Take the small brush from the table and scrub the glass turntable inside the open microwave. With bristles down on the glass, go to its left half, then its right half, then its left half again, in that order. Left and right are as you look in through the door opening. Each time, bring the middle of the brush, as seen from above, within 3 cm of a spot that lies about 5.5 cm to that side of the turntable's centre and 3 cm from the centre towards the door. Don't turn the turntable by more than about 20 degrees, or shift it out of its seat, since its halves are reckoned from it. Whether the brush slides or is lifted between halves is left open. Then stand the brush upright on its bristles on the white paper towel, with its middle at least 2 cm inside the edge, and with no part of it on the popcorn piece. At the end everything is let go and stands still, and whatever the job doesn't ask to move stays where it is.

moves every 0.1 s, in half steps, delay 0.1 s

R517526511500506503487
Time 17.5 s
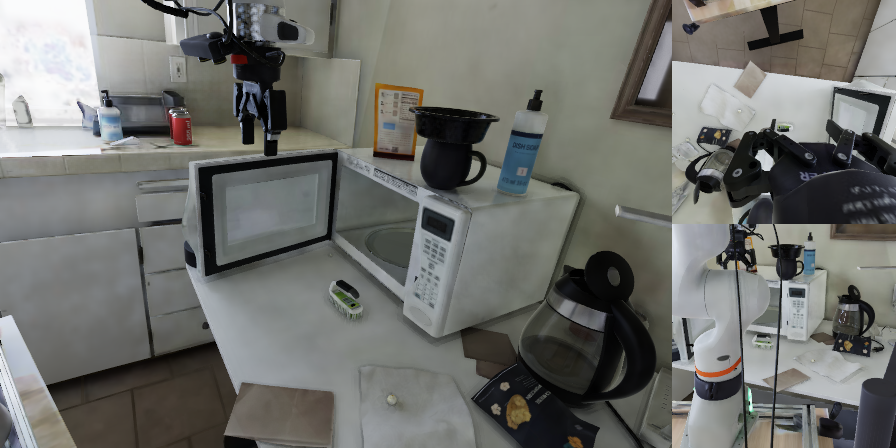C523 R470543414502600501443500582088e396445323

R536550522498512507487
R563586538500528506490
R587612550498540504500
R604634561500556503500
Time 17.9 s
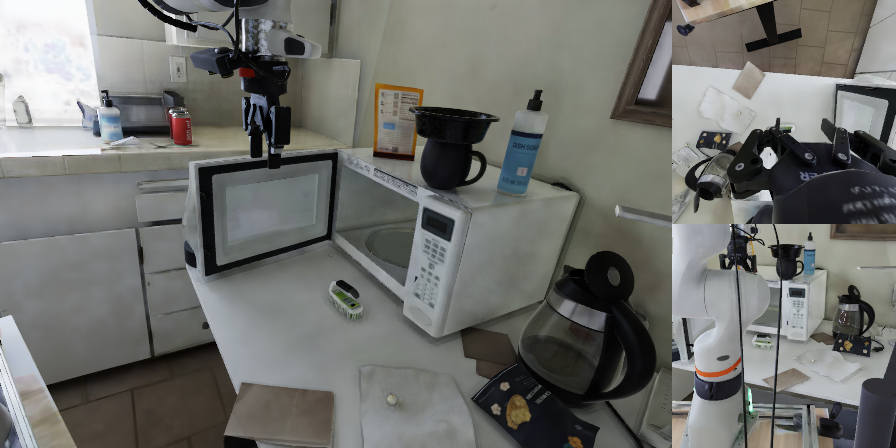C523 R473550416501600501449500586075e400445328

R612644568498568501500
R619648570498578501500
R623648572497584500500
R623646572497590500500
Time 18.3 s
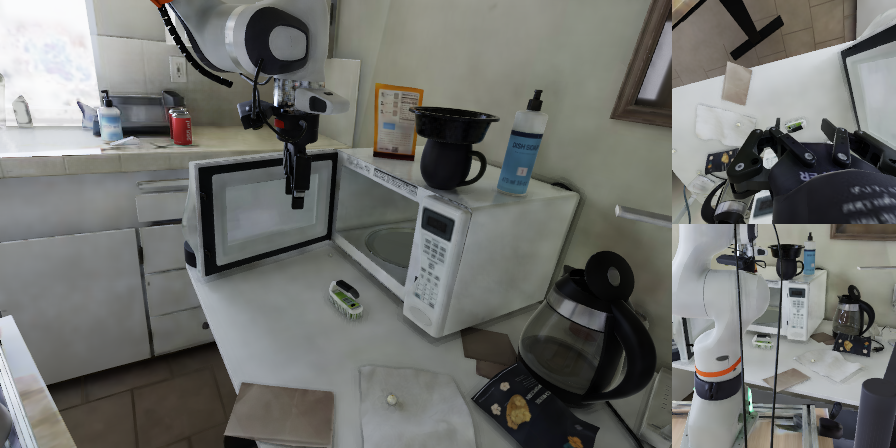C523 R487570424499600501480499598075e417450343

R624646573497594500500
R620642571496594498500
R615640571496594498500
R598632567497590497500
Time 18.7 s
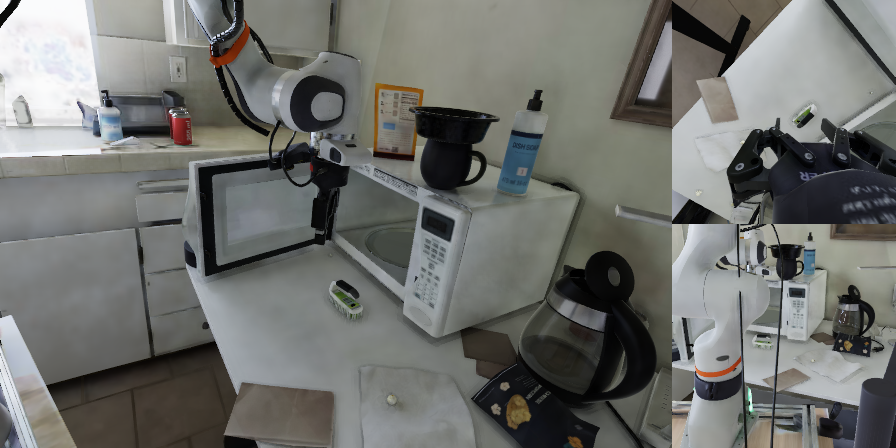C523 R503591432499600501527500596075e433463358

R583626561499586498500
R561614551500576497500
R545604541500566497500
R530586530500550497500
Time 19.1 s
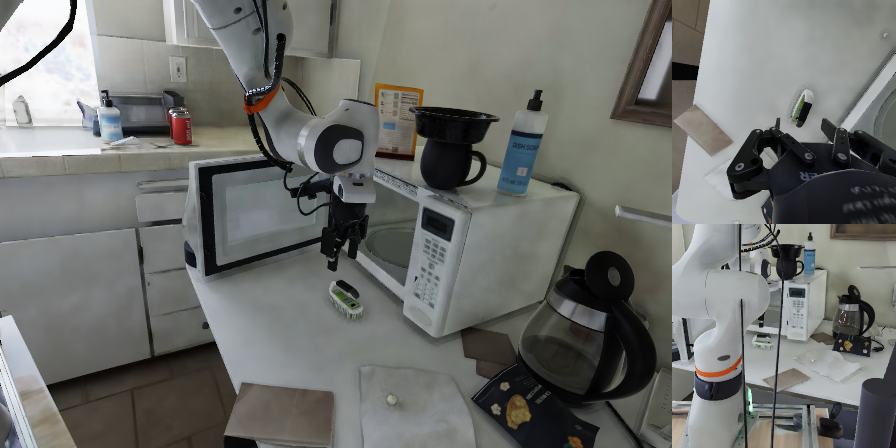C523 R513610437499600500563501578075e442477369

R521572522502538499500
R515544518502524499500
R512522514502516499500
R510506512502510499500
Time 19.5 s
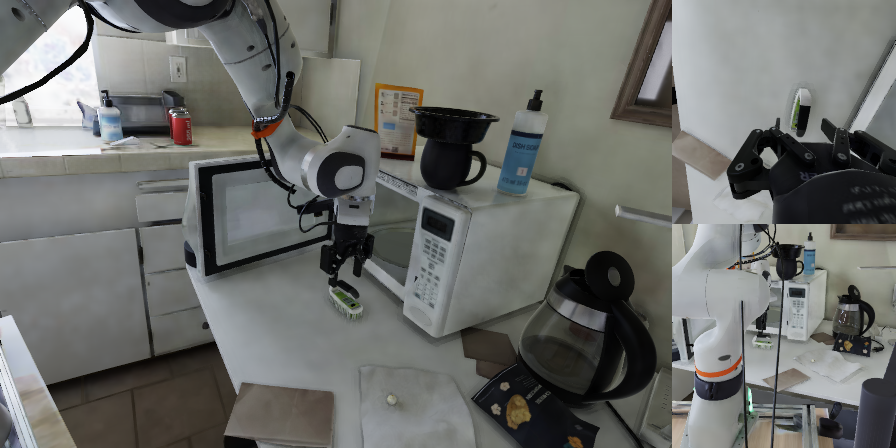C523 R515621439499600500576501566075e445485374

R508498509502506499500
R505498509
R504498507
R502500506
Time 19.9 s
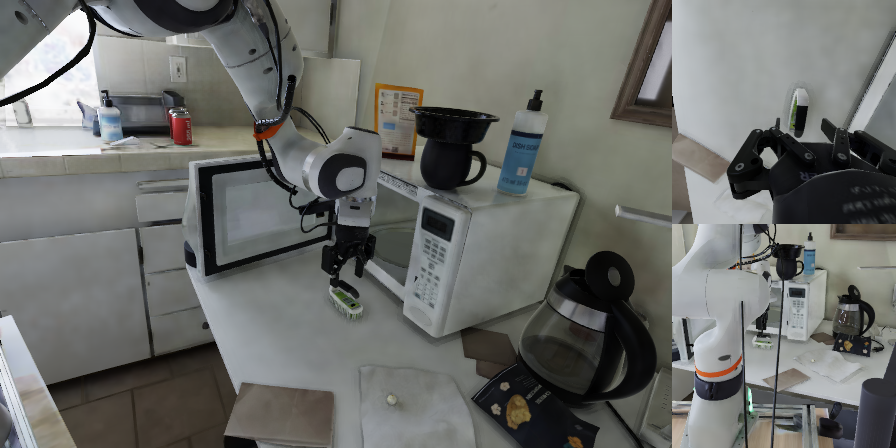C523 R516621440500600500577500564075e445486374

R501500504
R501500504
R501500504
R501500504
R501500504
R501500504
R501502504
R501502504
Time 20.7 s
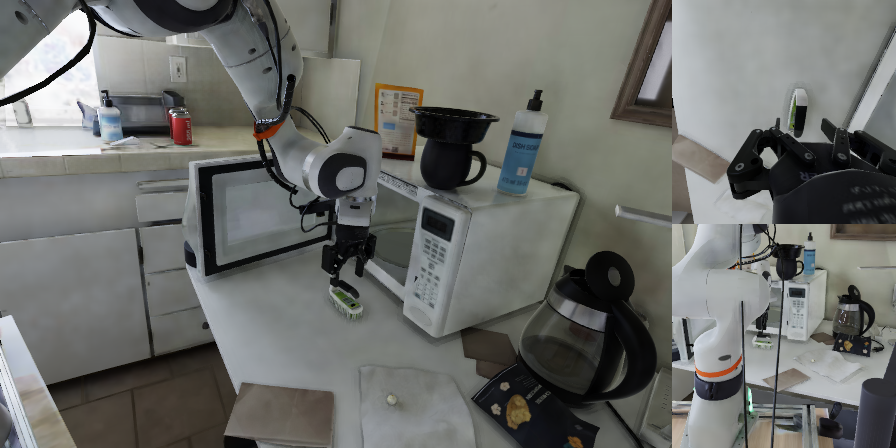C523 R516621440500600500577500564075e445486375

hold
hold
hold
hold
R503528500500504500460
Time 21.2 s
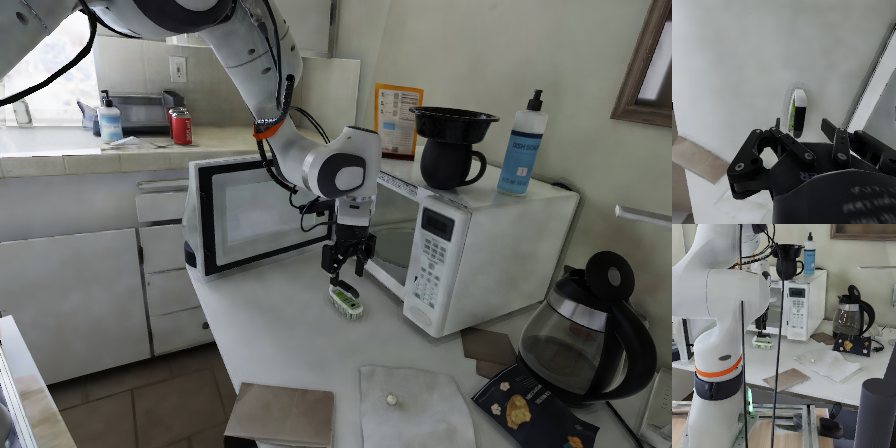C523 R516621441500600500578500563075e445487375

R504552499500506500460
R504550499499504498460
R506538500499502498460
R505518503499502498460
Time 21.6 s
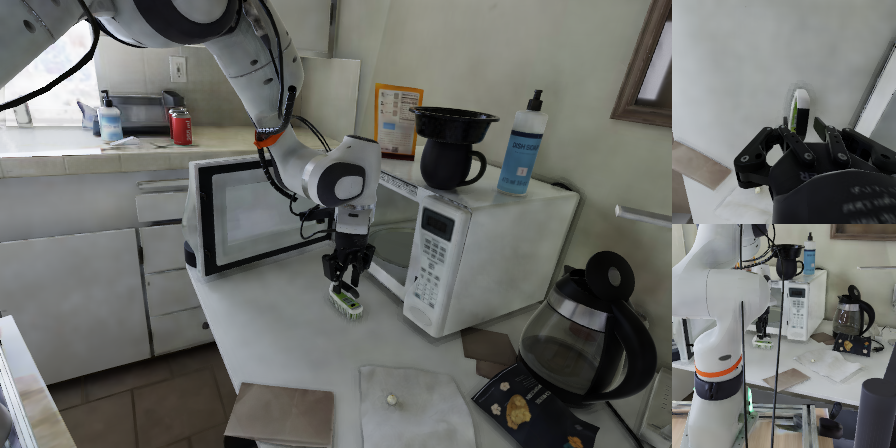C523 R516626440499600500579501562047e446490376

R505502506502500499460
R504496505502500499468
R503496503502500499478
R500486500500492500479
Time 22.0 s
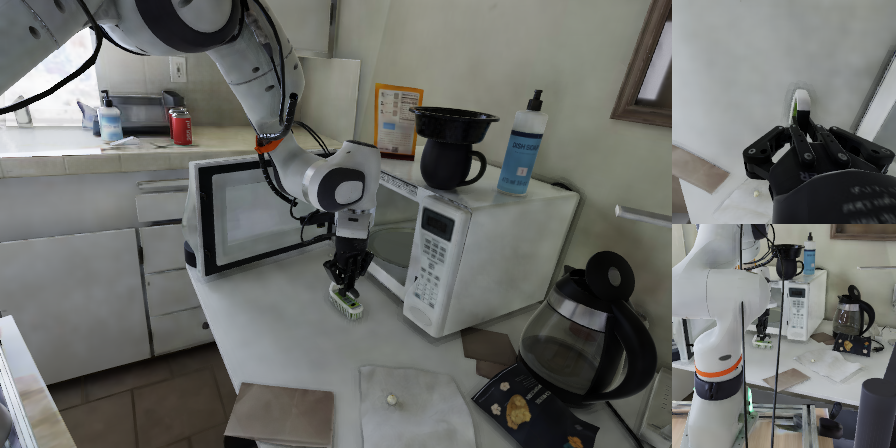C523 R517628441500600500579500561021e446491377

R496476498500482500479
R493466495500458500490
R489458491500438500490
R483456483500416500490
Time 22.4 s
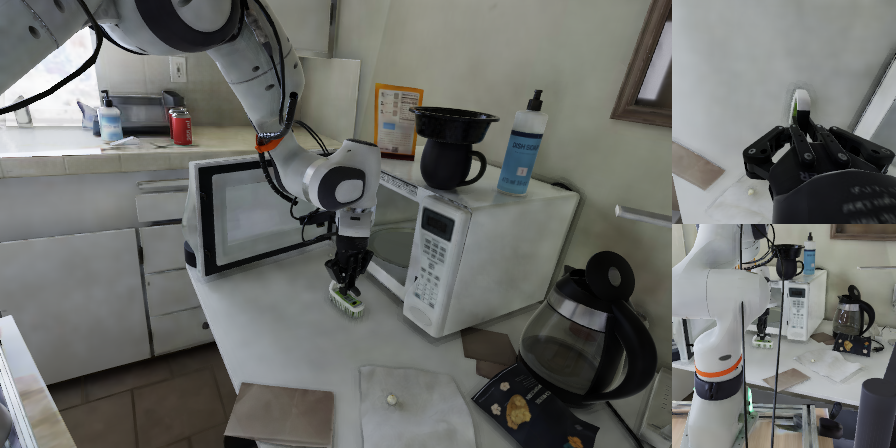C523 R517627441500600500573500568021e446491377

R475456477500402503490
R471466469500390503490
R473474468500384503490
R476490471498382501490
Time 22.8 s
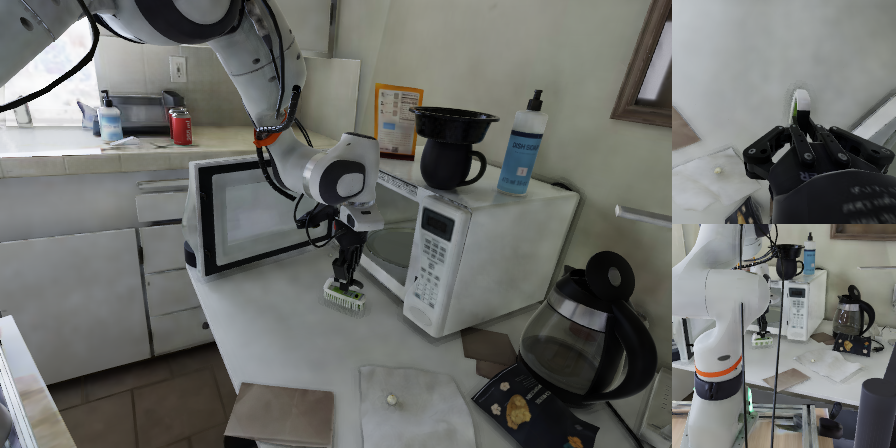C523 R516624441500600500535500594021e447489374

R478502477500382500490
R481508484503392500490
R485510489503402500490
R491510492503422500490
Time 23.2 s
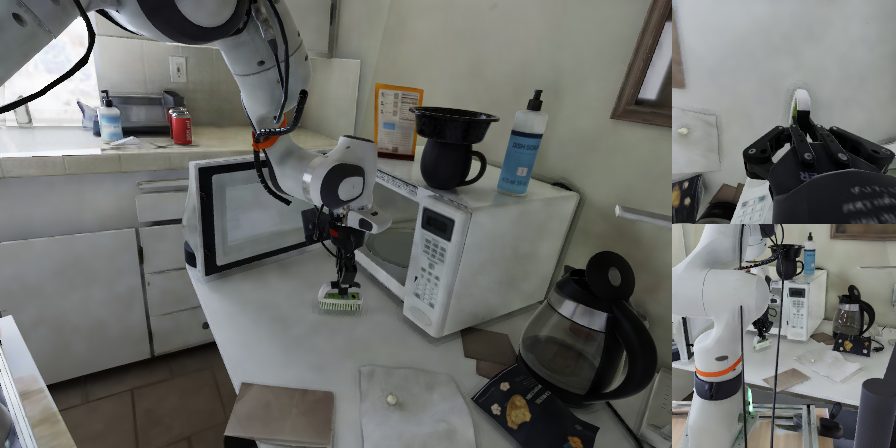C523 R514625438499600499482501598021e450488370

R495512494502440499490
R497508497502460499490
R497502500503474497490
R498496501504484499490
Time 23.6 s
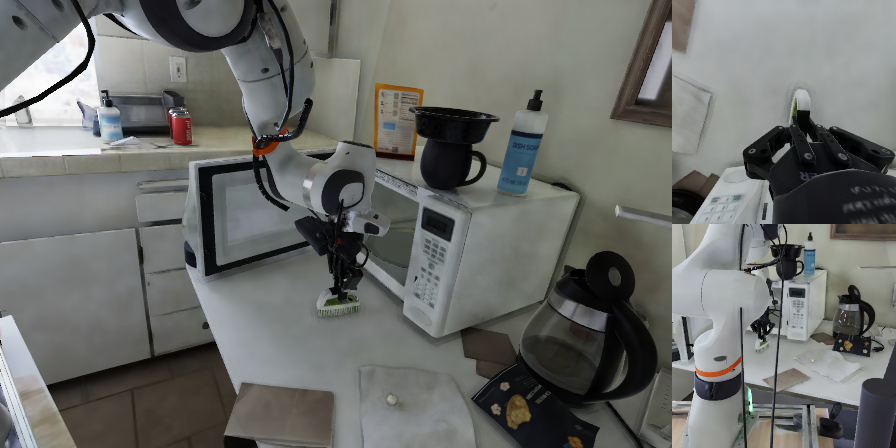C523 R513628437499600499457501590021e452489369

R498494501504488499490
R499494498503490500490
R499494498502490499490
R499494498502492499490
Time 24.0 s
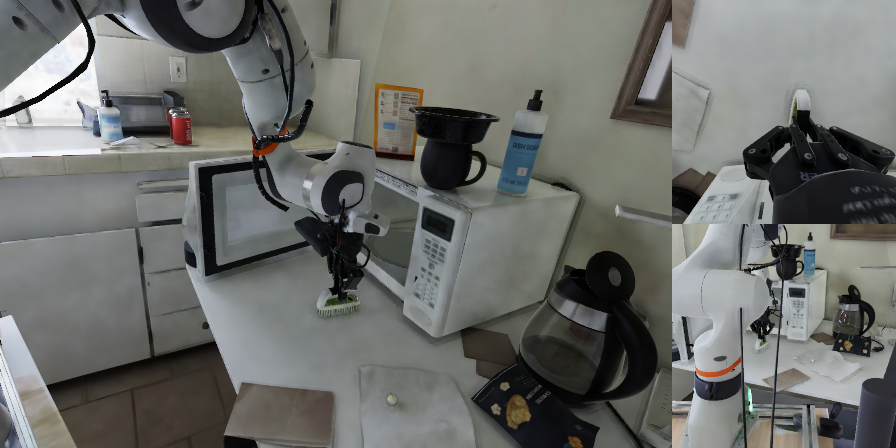C523 R513628438499600499455500589021e453489369

R499494498502492499490
R499494498502492499490
R499494498502492499490
R499494498502492499490
R499494498502492499490
R499494498502494499490
R500496497
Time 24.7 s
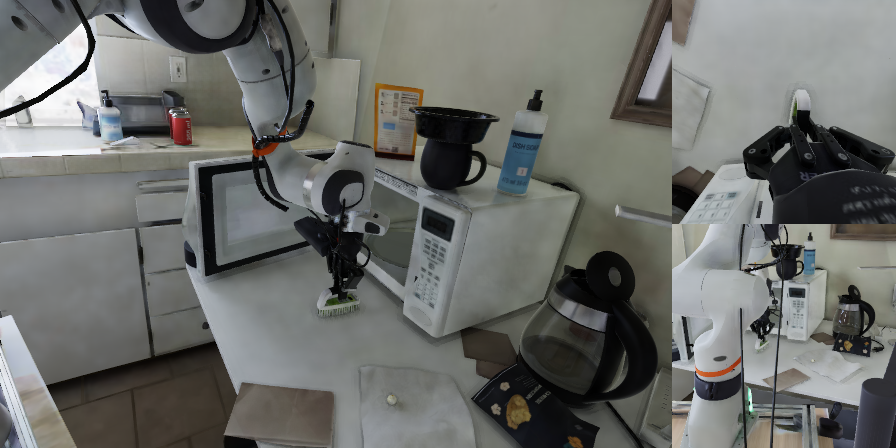C523 R513628438500600499453501588021e453489368

R499496496
R497496497
R496496498
R497496500
R499496498502498499536
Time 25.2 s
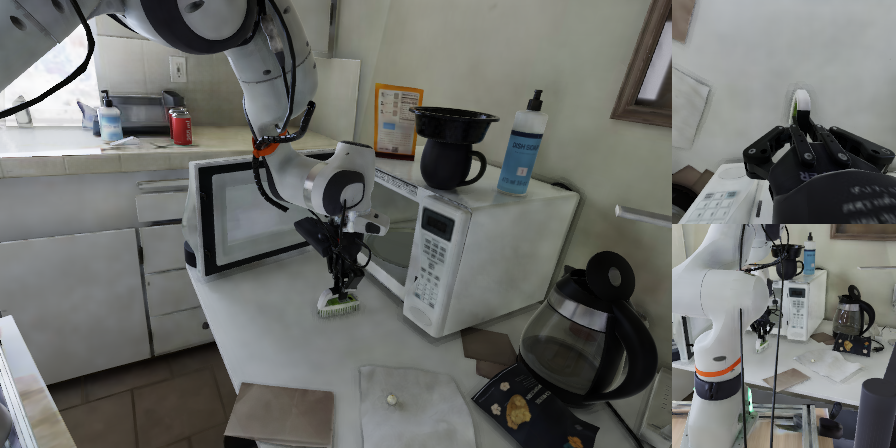C523 R513628438500600499453500588021e453489367

R499496498502498499536
R499496496500498500536
R499496496500500500526
R496496495500500500517
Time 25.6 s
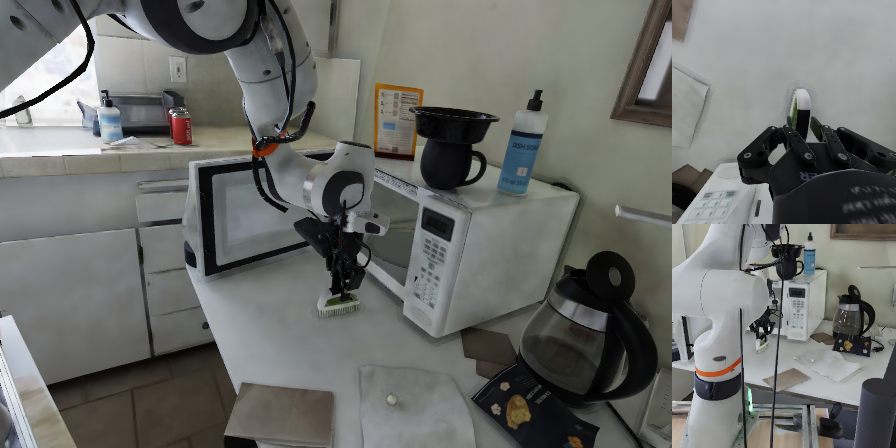C523 R513628438500600500452500588044e453489367

R496496495500500500508
R496496495
R497496497
R497496497
R497494497
R497494497
R499494496
R499494496
R499482496
R497468497
R497442497
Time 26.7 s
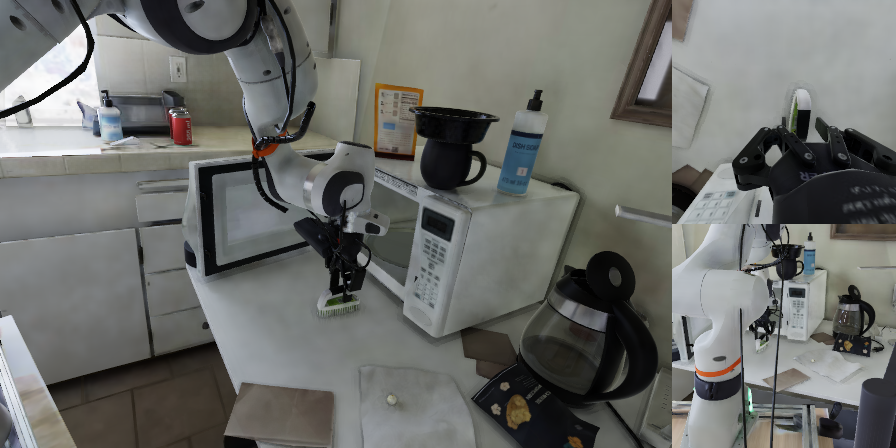C523 R513627438500600500452500588057e453488367

R496418495
R491400486490488498500
R485392479483478496500
R481392471471462490500
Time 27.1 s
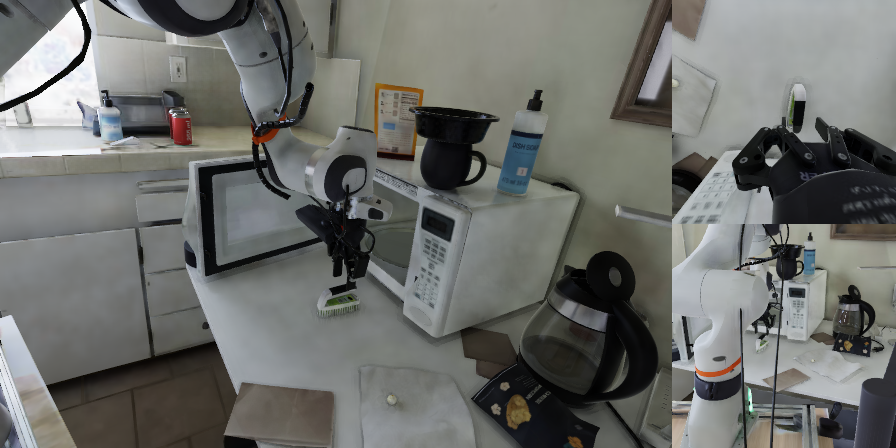C523 R515618439502600500450501586057e451484366

R479398466463452484500
R479426460455440478500
R481452453448432473500
R488472445444426471500
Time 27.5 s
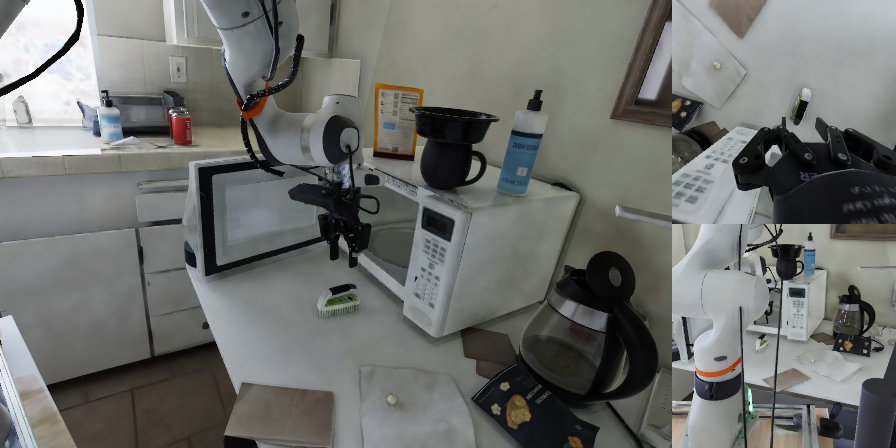C523 R513605436512598486430519569057e445477365

R492484441444424471500
R498484442444424471500
R501482439443424470500
R502480441443424470500
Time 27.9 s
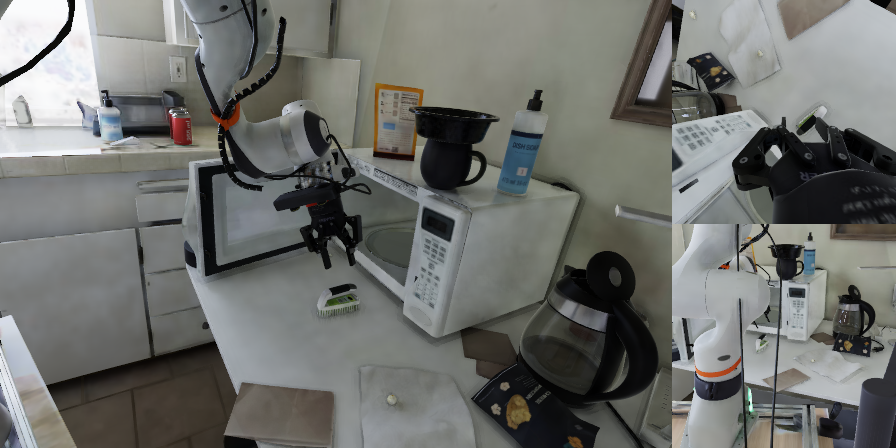C523 R512605430536589470415544529057e438474370

R501478442445424468500
R499478446445424468500
R497478450446424470500
R494478455446426470500
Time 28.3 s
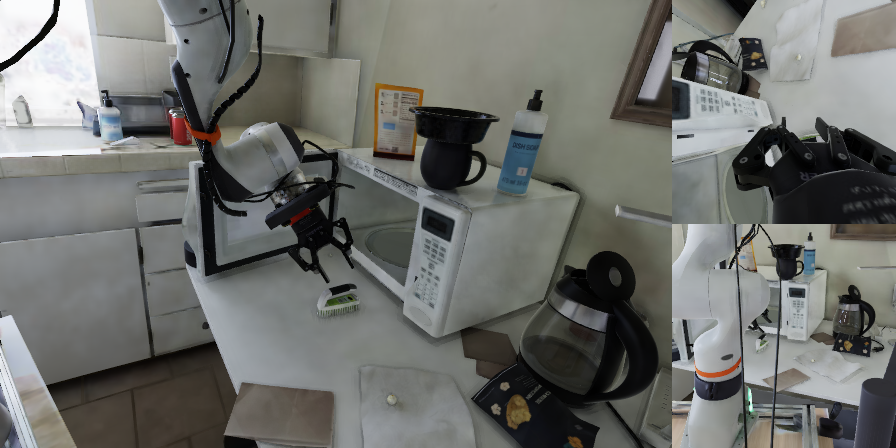C523 R512607423561572468421558480057e433473373

R493480461447426469500
R488480471449426467500
R485482479450426466500
R481484490452426465500
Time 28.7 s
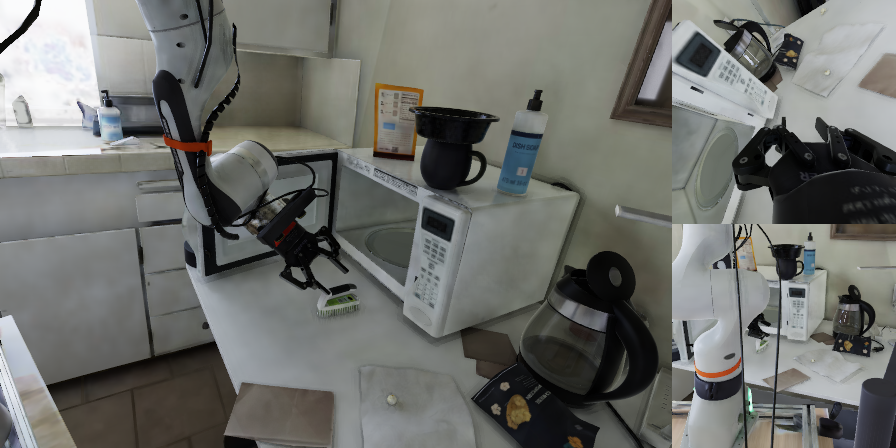C523 R510608418581555480447555436057e428472375

R476486499452424465500
R472492513455424465500
R468498521455424465500
R465504532455424465500
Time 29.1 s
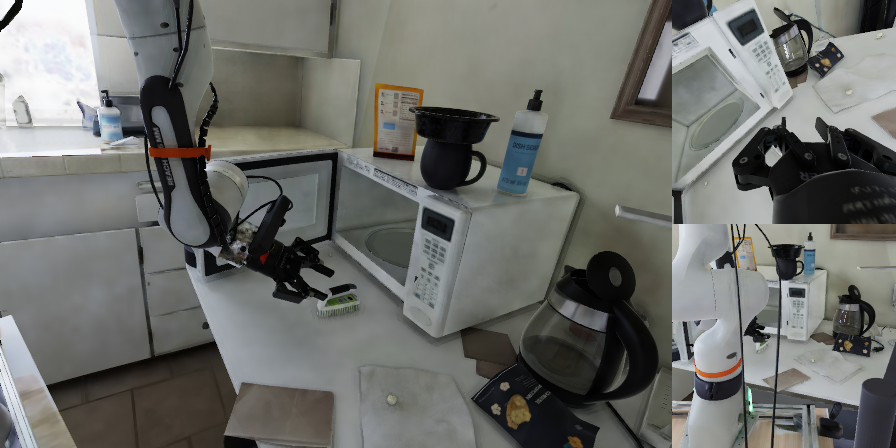C523 R505609418591541504487539409057e423473378

R460506542453424463500
R461506546456430466500
R465506548460436468500
R474500543470450473500
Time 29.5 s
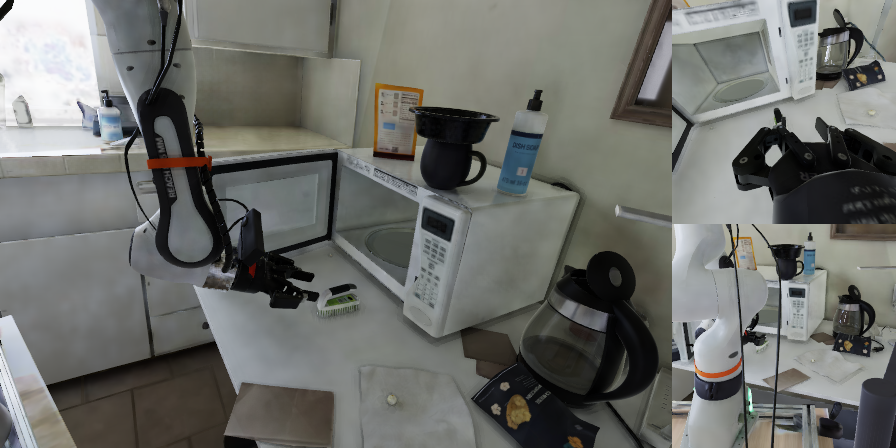C523 R498613422589533531527516405057e419476382

R483496538476460478500
R495488528486476483500
R504484523494486487500
R509480516499492490500
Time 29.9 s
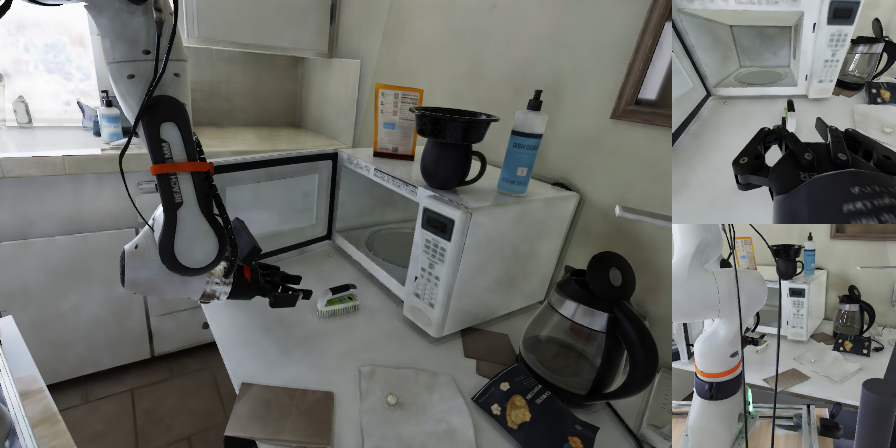C523 R494616426584531544546502411057e417478385

R512480514502496490500
R513480512502496490500
R512480511504498492500
R510480512502498493500
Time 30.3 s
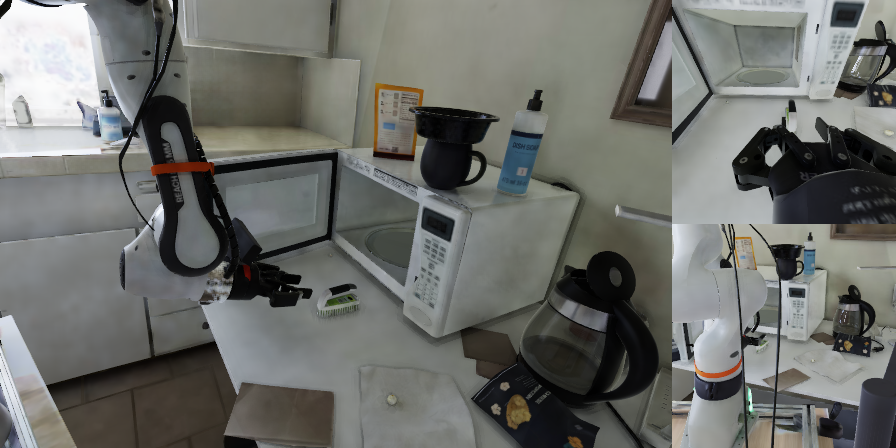C523 R493615426584531545547501412057e417478385

R510480512502498493500
R510480512502498493500
R510480512502498493500
R510480512502498493500
R510480512502498493500
R510482512502498493500
R506488510
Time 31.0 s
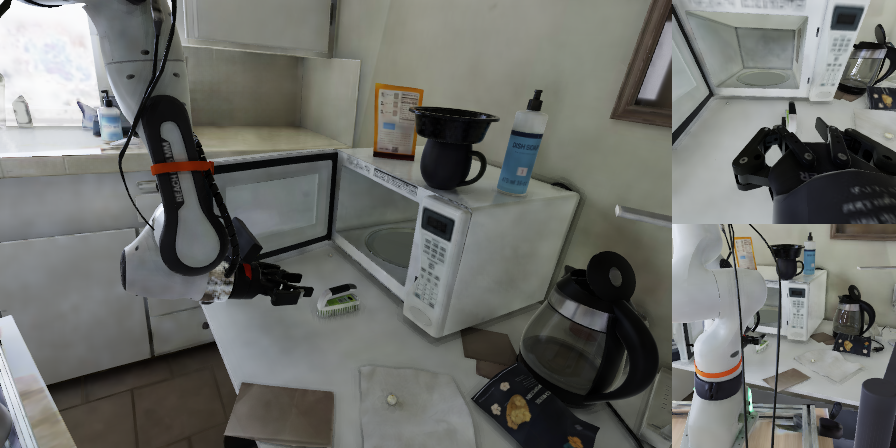C523 R494614426584529546548500412057e416478385

R505494506
R504496505
R505498503
R505498503
R504498502
R504498502
R504498502
R504498502
R504498502
R503498503
R503500503
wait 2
R515518511
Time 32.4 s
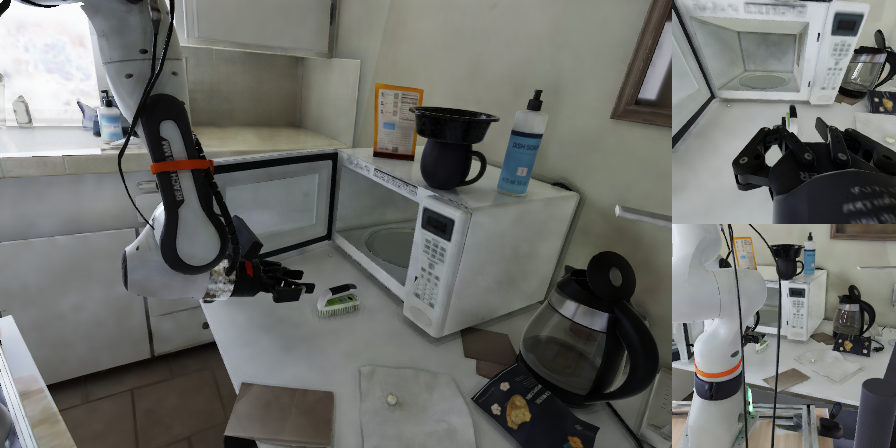C523 R495613427584528546548499412057e416479386

R527534519501502502500
R539550525
R546564527501504502500
R548568523500506503500
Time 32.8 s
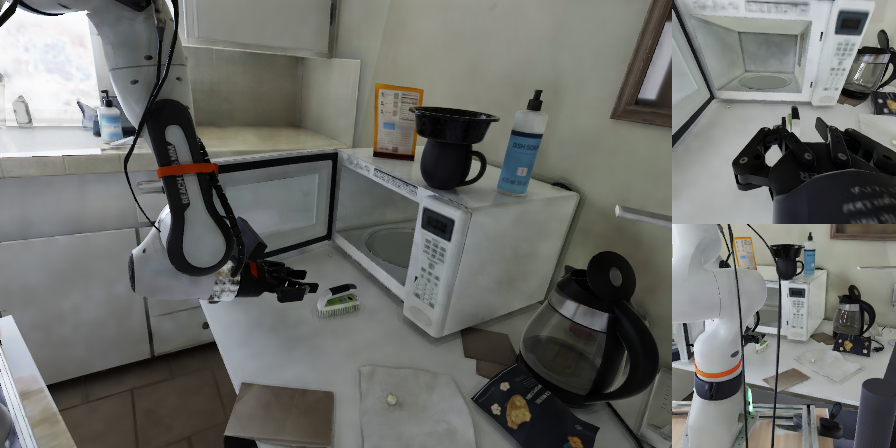C523 R497615430584526547549499413057e416481387

R545570522501506504500
R538562517500506506500
R530556514501506507500
R521544509501506507500
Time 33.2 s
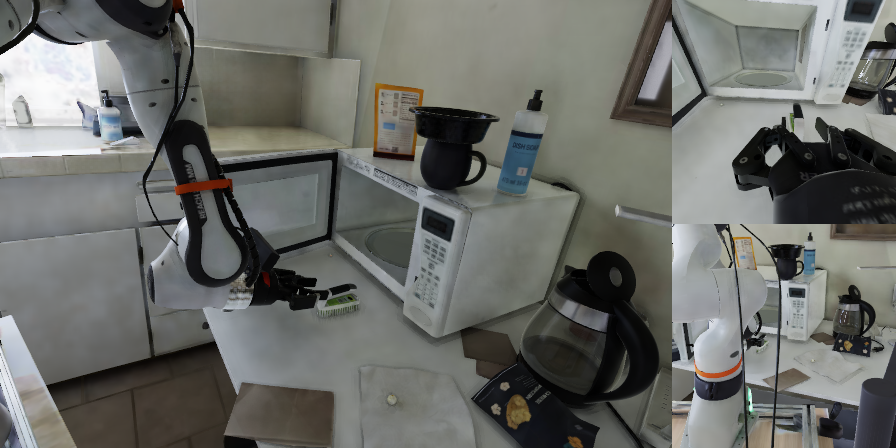C523 R503621433585525546548498412057e419489391

R513532502501506507500
R507524499501506507500
R503520497501506507500
R503518495501506507500
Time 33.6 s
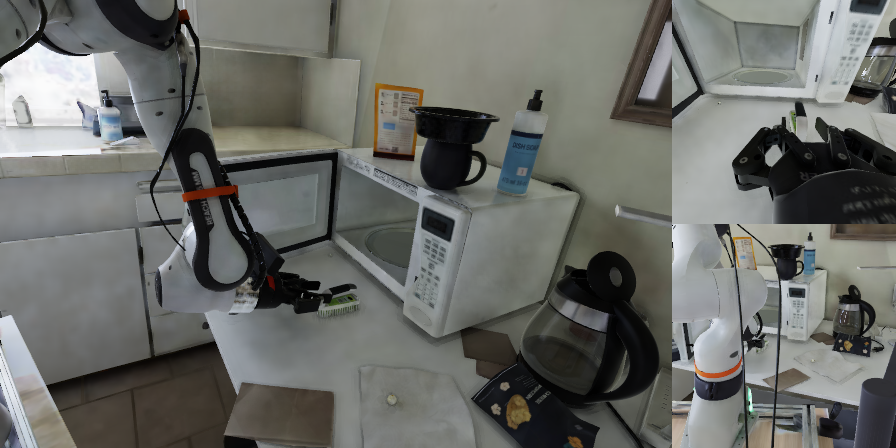C523 R505624435585525546548498412057e420492393

R502518493501506507500
R502518493501506507500
R502518493501506507500
R502518493501506507500
R502518493501506507500
R502516493502506506500
R502512496503504503500
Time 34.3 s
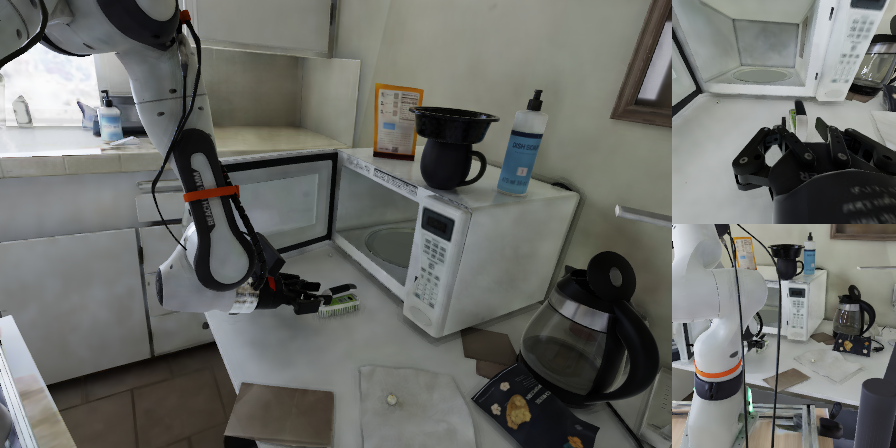C523 R505625435585527545547498412057e421492392

R500508497
R499504498
hold
hold
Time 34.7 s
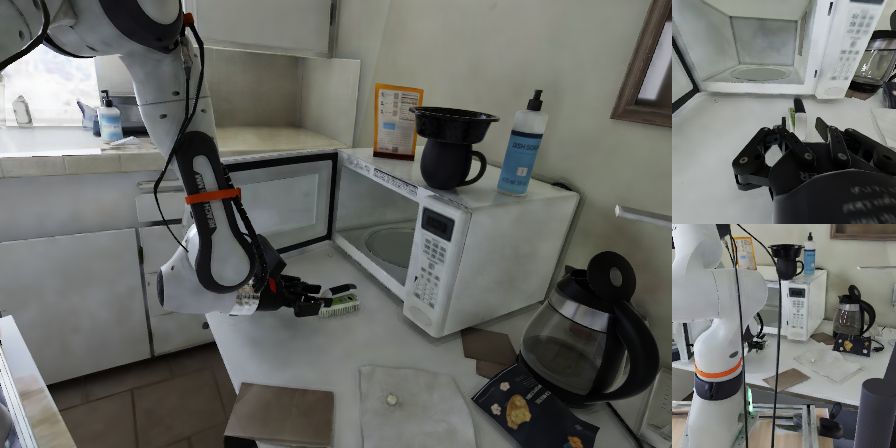C523 R505626434585528545547499412057e422493392

hold
R499500498501502502460
R499500498501502502460
R499500498501502502460
R499500498501502502460
